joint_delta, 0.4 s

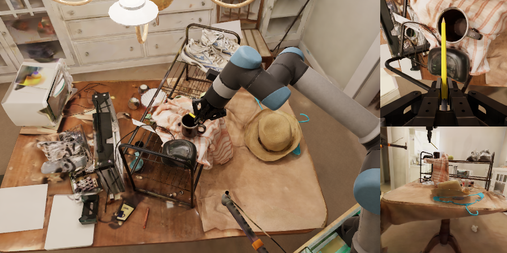R joints -157 -68 50 -92 -73 60, 571 461 517, 19 39 -90, -51 -74 -43, 7. Camera 71 811 1280, 51 -32 -80, -53 -85 0

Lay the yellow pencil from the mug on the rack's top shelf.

R459520519440511346493
